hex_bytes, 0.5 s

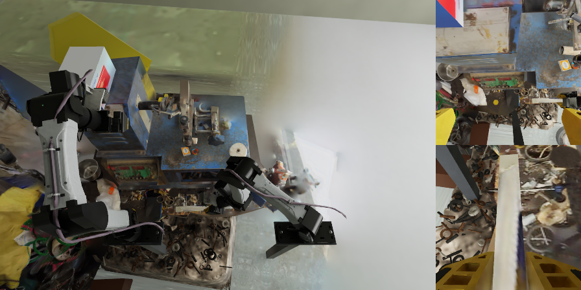R -73 1153 326, -76 65 -5, -3 5 100, 26. L -360 618 438, 2 89 46, 100 -1 -1, 94. Camera 1193, -1 86 50, 100 1 0

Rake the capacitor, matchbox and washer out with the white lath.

CBD7D341B6757D0934FFF800800800800800800000
